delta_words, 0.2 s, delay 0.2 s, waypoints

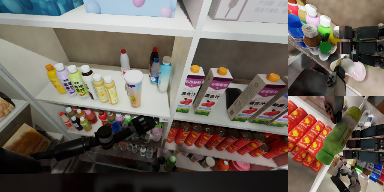R 163 875 214, 49 10 87, 87 6 -50, 27, tips -112 -60 135, -119 -122 124, -81 -124 122, -49 -131 117. L 12 789 400, -29 94 18, 31 -9 95, 0, tips -109 70 128, -112 116 126, -52 83 93, -31 101 85. Base. Camera 951, 0 74 68, 100 0 0

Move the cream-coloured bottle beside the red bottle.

R right 0 tipaway 0 close 2t501500500i500500502m499499502r500501500 L left 4 up 10 away 2 tipnear 1t500500500i500500500m500501500r500501500 B500500501
